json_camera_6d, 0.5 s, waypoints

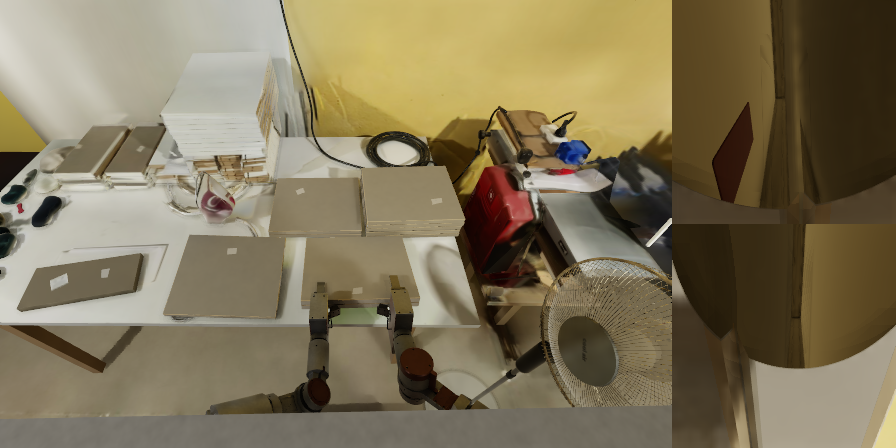R 167 196 938, 0 -53 85, -3 -85 -53, 83. L -43 200 945, 0 -58 81, 2 81 58, 38. Base. Head 0 50. Camera 925, -1 -65 -76
{"right": {"position": [0.167, 0.196, 0.938], "rotation": [-1.000, 0.026, 0.016, -0.030, -0.849, -0.528], "gripper": 0.083}, "left": {"position": [-0.043, 0.200, 0.945], "rotation": [1.000, -0.017, -0.008, 0.018, 0.813, 0.582], "gripper": 0.038}, "base": [0.000, 0.000, 0.000], "head": [0.000, 0.872]}

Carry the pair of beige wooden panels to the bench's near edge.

{"right": {"position": [0.167, 0.204, 0.927], "rotation": [-1.000, 0.021, 0.011, -0.023, -0.953, -0.303], "gripper": 0.084}, "left": {"position": [-0.044, 0.202, 0.946], "rotation": [1.000, -0.016, -0.007, 0.016, 0.815, 0.579], "gripper": 0.000}, "base": [0.000, 0.000, 0.000], "head": [0.000, 0.870]}
